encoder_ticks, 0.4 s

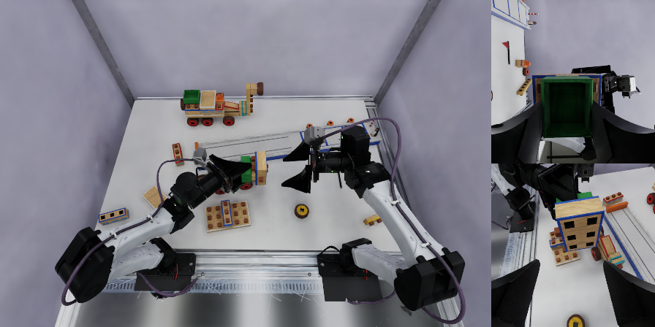R joints 16 60 53 -21 -65 -20, 212 -87 275, 10 98 -19, 99 -13 -10, 83. L joints -41 60 22 38 8 -91, 228 30 251, 66 -75 1, 1 3 100, 52. Camera -173 15 960, 51 2 -86, 1 -100 -2
2229,2735,2651,1807,1306,1820,83,1585,2730,2301,2475,2134,1016,52

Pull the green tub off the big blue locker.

2279,2811,2695,1847,1292,1747,84,1585,2732,2300,2468,2138,1017,11
